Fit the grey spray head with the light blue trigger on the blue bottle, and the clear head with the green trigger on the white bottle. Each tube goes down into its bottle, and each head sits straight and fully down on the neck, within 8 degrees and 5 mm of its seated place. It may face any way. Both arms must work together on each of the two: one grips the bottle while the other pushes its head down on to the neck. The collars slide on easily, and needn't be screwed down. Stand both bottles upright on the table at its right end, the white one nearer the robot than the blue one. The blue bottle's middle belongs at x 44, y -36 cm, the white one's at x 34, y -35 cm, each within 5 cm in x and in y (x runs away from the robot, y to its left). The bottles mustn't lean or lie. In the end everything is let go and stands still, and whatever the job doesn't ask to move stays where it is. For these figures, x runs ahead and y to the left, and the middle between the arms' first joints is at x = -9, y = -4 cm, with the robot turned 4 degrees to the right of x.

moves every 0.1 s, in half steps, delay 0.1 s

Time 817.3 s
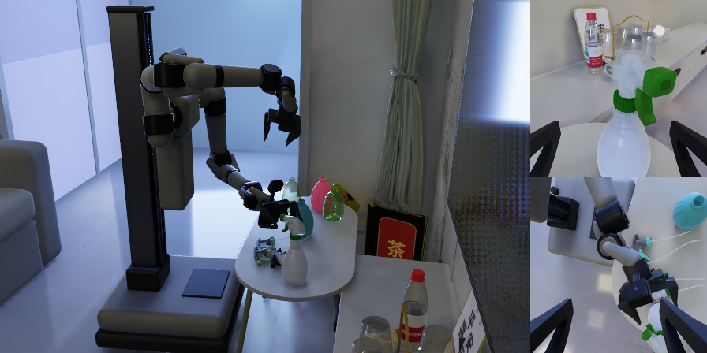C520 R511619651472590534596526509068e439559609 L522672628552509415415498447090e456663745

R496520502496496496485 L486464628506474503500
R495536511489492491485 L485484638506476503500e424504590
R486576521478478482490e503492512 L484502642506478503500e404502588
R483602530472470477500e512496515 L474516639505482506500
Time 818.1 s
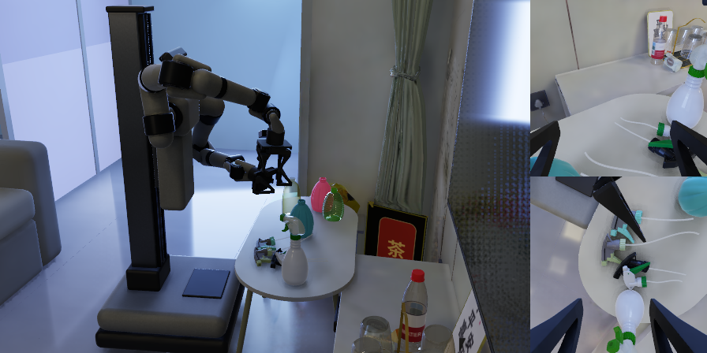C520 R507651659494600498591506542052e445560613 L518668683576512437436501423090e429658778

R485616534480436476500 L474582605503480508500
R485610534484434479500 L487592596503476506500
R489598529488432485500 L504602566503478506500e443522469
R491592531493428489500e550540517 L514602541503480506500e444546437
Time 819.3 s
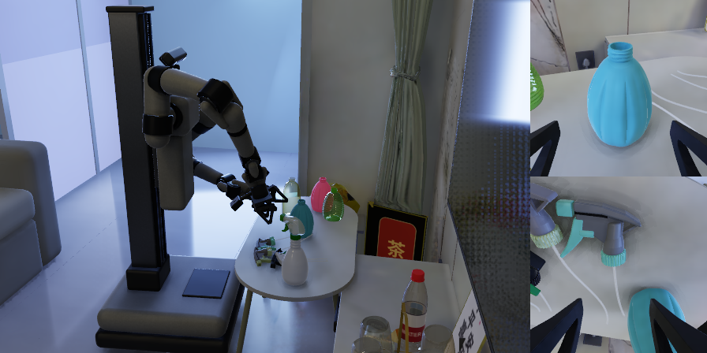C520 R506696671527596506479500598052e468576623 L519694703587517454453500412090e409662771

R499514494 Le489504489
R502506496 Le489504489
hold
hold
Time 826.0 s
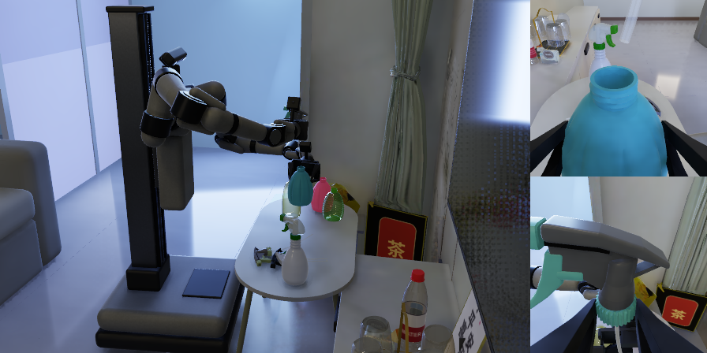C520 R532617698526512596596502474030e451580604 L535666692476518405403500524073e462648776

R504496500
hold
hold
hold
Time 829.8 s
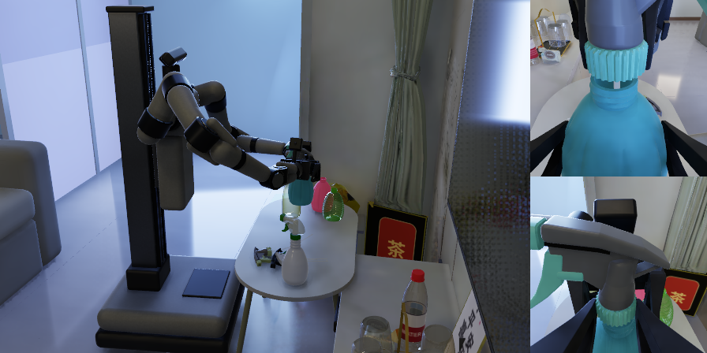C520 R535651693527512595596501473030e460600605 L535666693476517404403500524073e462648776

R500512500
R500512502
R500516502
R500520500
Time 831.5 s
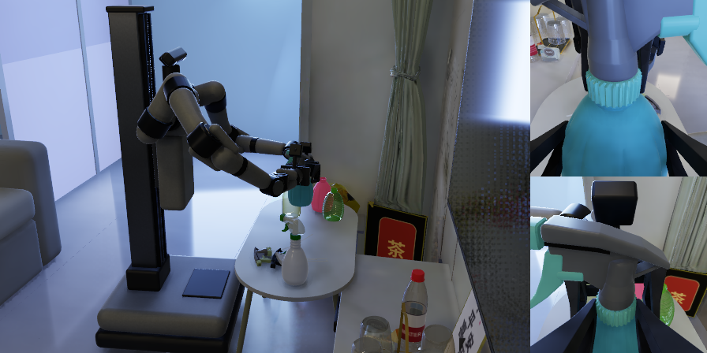C520 R535656694527511596596500472030e461604607 L535667693477518404403499524073e462648776

R500498500498500502522 L500496498
R496490484500500500517
R493480471 L501510506
R484470443 L501512506
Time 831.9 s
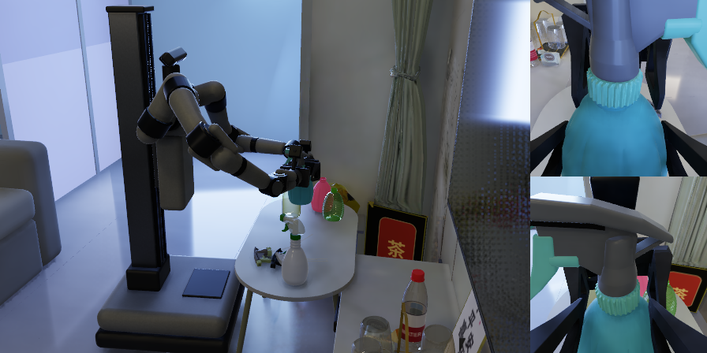C520 R534657692527513595596502472051e459602605 L535665692476517404403501524073e462648776

R479460426 L500510504
R471426410 L503508492500496502490e504492504
R465402407 L506506479500492502490e504494500
R457384408 L515502450500486500490
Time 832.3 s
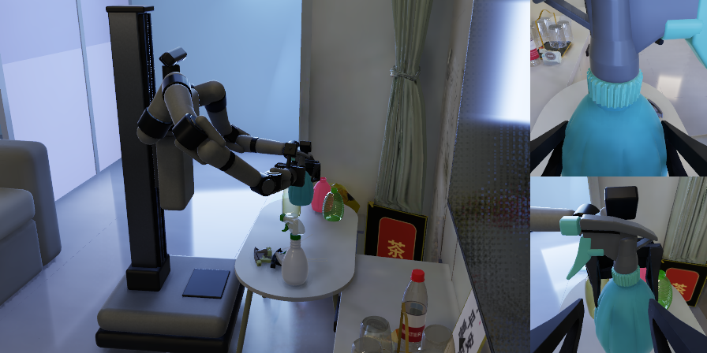C520 R527647677526513596596504473051e448592600 L535666691478517404402500522073e463648775

R455384406 L523498429502480498490
R449390409 L522494397500476498490
R447390409 L527492389498472498490
R457410428 L531492386498470498490
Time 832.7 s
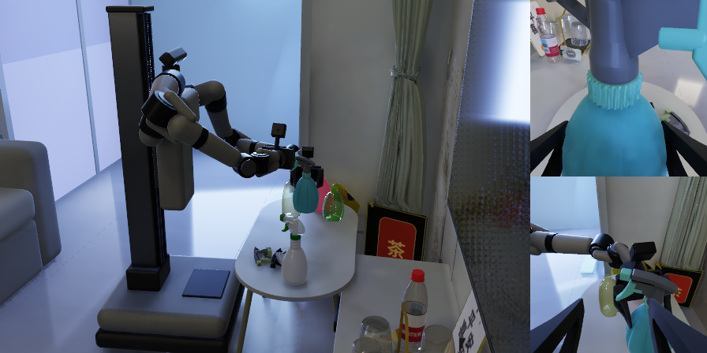C520 R516626660526512596596503473051e430577597 L541667674496518402400500504073e464651768

R468430443 L531490384498470498490
R483464474 L531490384498468498490
R493482495 L533494386498466500490
R498490502 L531504390500462500490
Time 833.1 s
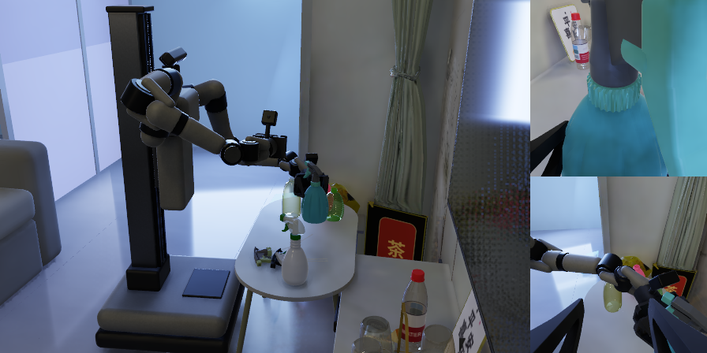C520 R512618652528513595596502472051e420571598 L546667654516517403401501484073e466656756

R500490504 L529508389500460500490
R500492504 L527516391498458500490
R500492502 L526532395498456502490
R500492502 L518554414498462502490
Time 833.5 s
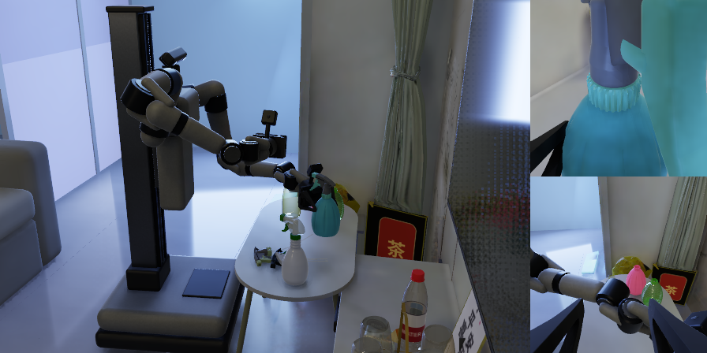C520 R512618652528513595596502472051e420571598 L554671632547518414412502452073e467658735

R500494502 L511564429496472502490
R500496502 L510576457498484502490
L504586476498492502490
L507568493
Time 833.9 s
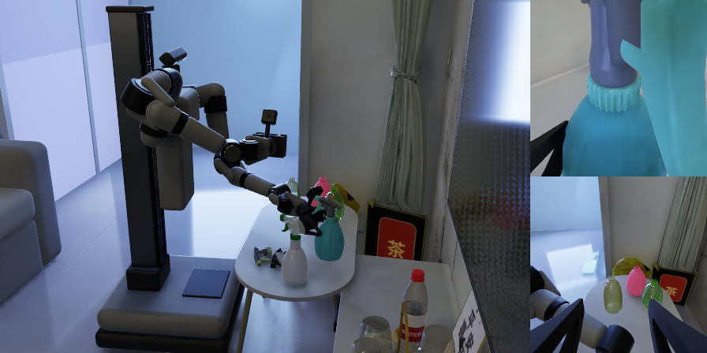C520 R512617652527513595596502472051e420571598 L556686621557517420419501442073e467657719

L502560496
L499536494
L499524494
L499510494
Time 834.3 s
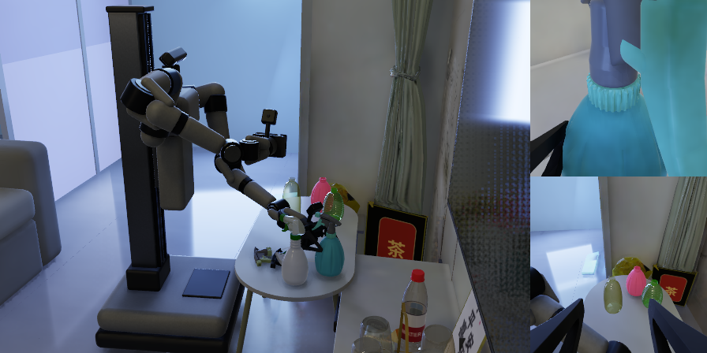C520 R512617652527513595596501472051e420571598 L556696622559518421420500440073e468655715

L502502496
hold
hold
hold
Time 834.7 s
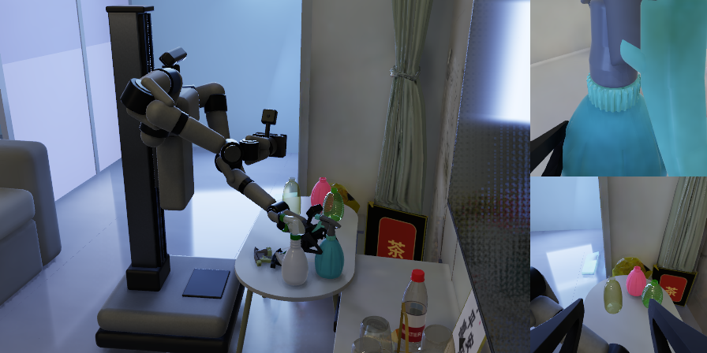C520 R512617652527513595596501472051e420571598 L556697621559517421420499440073e469654713

hold
hold
hold
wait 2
L500500500500500500514
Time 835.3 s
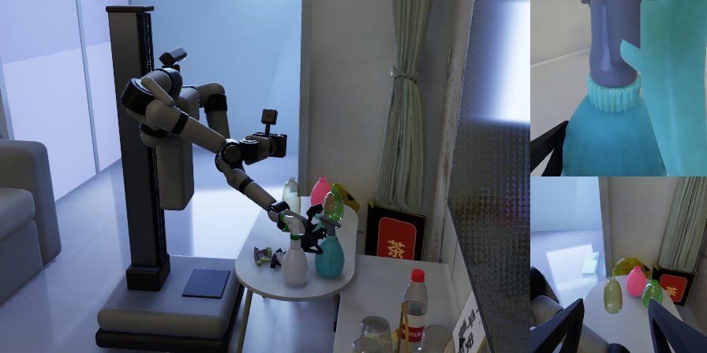C520 R512617652527513595596501472051e420571598 L556697621558517421419500441073e469654713

L500498500500500500509
L498496502500500500512
L494496505500500500505
L485494515
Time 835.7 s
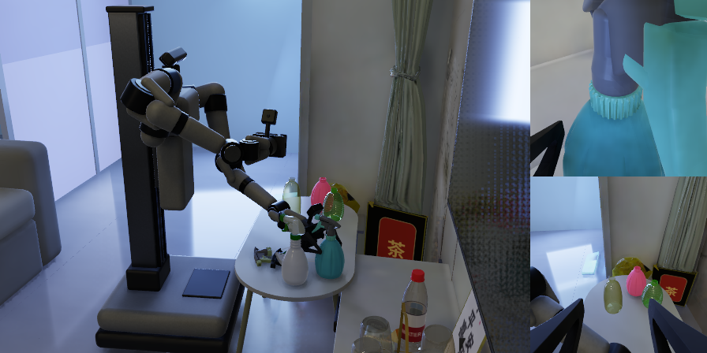C520 R512617652527513595596501472051e420571598 L556696621558517421419500441084e468655714

L476498526
L466500546
L459500556
L456488561
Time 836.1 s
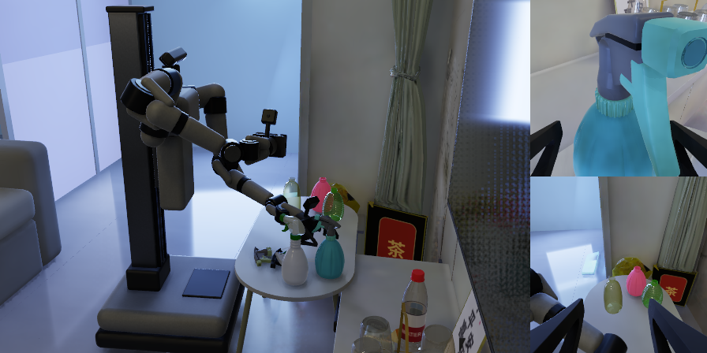C520 R512617652527513595596501472051e420571598 L552690627558515420419501442086e463661724

L456480559
L459470552
L462466546
L471476531
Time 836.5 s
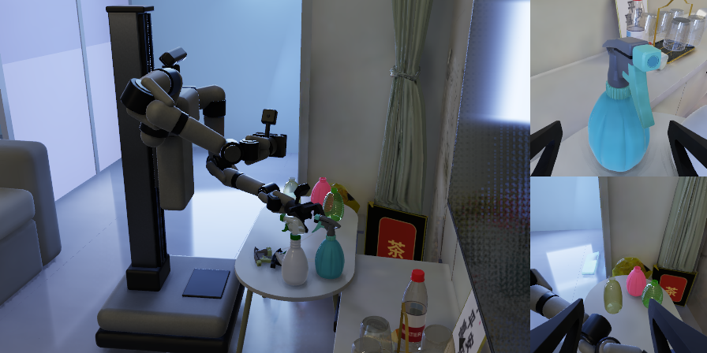C520 R512617652527513595596501472051e420571598 L545682637558516420419501441086e457665737

L478486520
L485502510
L488504503
L492508499
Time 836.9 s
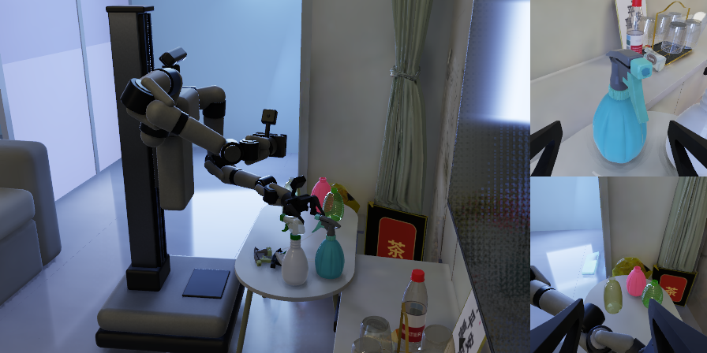C520 R512617652527513595596501472051e420571598 L544680640558516420419501441086e455665741

L492506499
L492506499
L492506499
L494504501
L496502500
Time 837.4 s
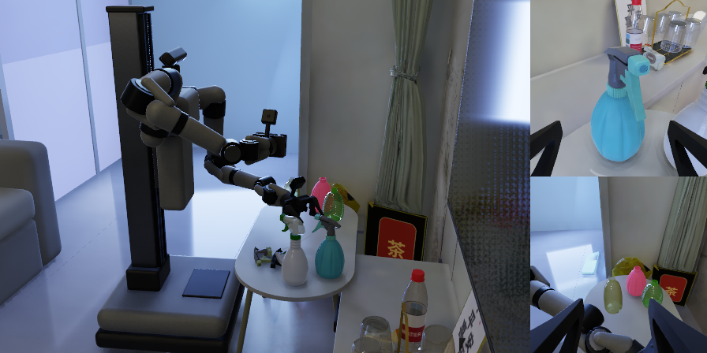C520 R512617652527513595596501472051e420571598 L543681640558517420419500441086e455666741

hold
hold
hold
hold
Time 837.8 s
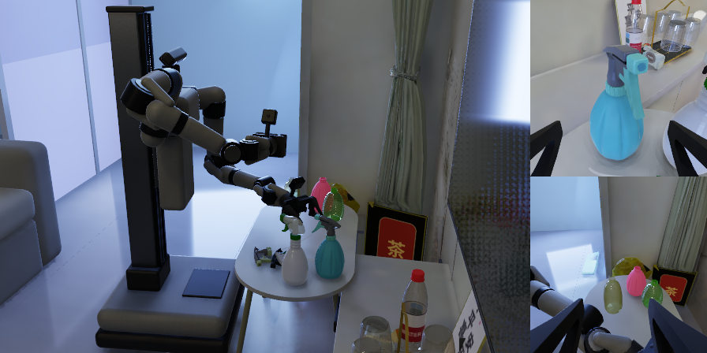C520 R512617652527513595596501472051e420571598 L542681640558517421419500441086e455666741

hold
hold
hold
hold
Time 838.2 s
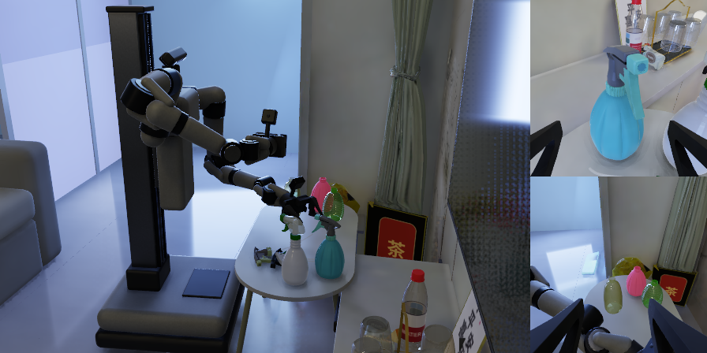C520 R512617652527513595596501472051e420571598 L542681640558517421419500441086e455666741

hold
hold
hold
hold
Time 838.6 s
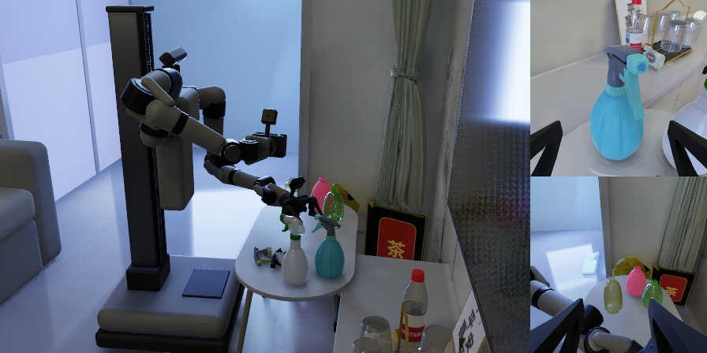C520 R512617652527513595596501472051e420571598 L542681640558517421419500441086e455666741

hold
hold
hold
hold
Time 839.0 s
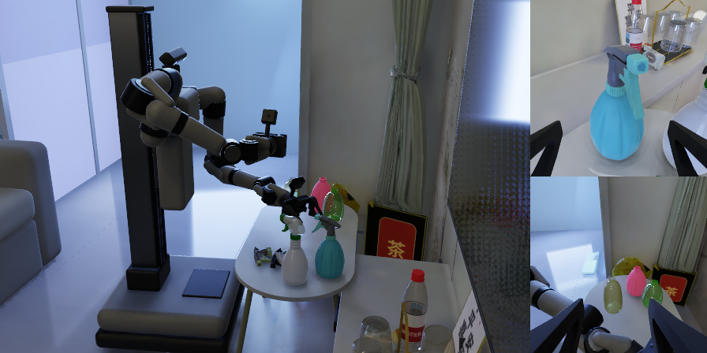C520 R512617652527513595596501472051e420571598 L542681640558517421419500441086e455666741

done
